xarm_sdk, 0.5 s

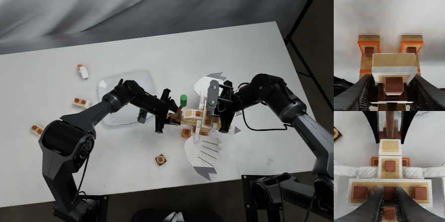R 248 -150 175, 14 48 -87, 96 -29 0, 13. L 280 -42 82, -19 -67 -72, 96 -28 1, 41. Camera -20 -13 840, 40 1 -92, -11 -99 -6
right.set_servo_cartesian([247.9, -150.0, 175.2, -179.7, -29.9, 72.9])
right.set_gripper_position(108)
left.set_servo_cartesian([280.2, -42.0, 82.0, 179.1, 44.1, 72.8])
left.set_gripper_position(346)

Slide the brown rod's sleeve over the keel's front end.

right.set_servo_cartesian([250.7, -148.8, 175.2, -180.6, -30.1, 73.3])
right.set_gripper_position(0)
left.set_servo_cartesian([277.1, -52.8, 84.0, 178.9, 44.4, 72.2])
left.set_gripper_position(0)
